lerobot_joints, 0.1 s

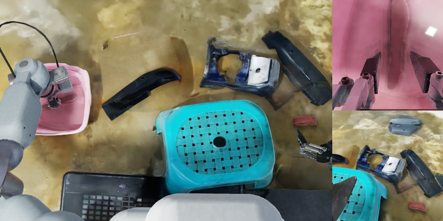R joints -126 63 70 136 33 -26 -23, 306 -331 389, 79 21 -58, 28 -96 3, 101. L joints 34 -49 14 -51 22 21 60, 439 440 30, 0 0 -100, -91 -41 0, 38. Camera 107 52 1444, 21 0 -98, 2 -100 0
{"right_j1.pos": -126.5, "right_j2.pos": 63.4, "right_j3.pos": 69.9, "right_j4.pos": 136.2, "right_j5.pos": 33.5, "right_j6.pos": -25.6, "right_j7.pos": -22.7, "right_grip.pos": 100, "left_j1.pos": 33.8, "left_j2.pos": -49.4, "left_j3.pos": 13.6, "left_j4.pos": -50.7, "left_j5.pos": 22.0, "left_j6.pos": 21.3, "left_j7.pos": 60.0, "left_grip.pos": 38}

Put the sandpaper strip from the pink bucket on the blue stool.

{"right_j1.pos": -126.5, "right_j2.pos": 63.4, "right_j3.pos": 69.9, "right_j4.pos": 136.2, "right_j5.pos": 33.5, "right_j6.pos": -25.6, "right_j7.pos": -22.7, "right_grip.pos": 100, "left_j1.pos": 33.6, "left_j2.pos": -49.9, "left_j3.pos": 13.7, "left_j4.pos": -49.7, "left_j5.pos": 22.1, "left_j6.pos": 20.8, "left_j7.pos": 59.6, "left_grip.pos": 38}
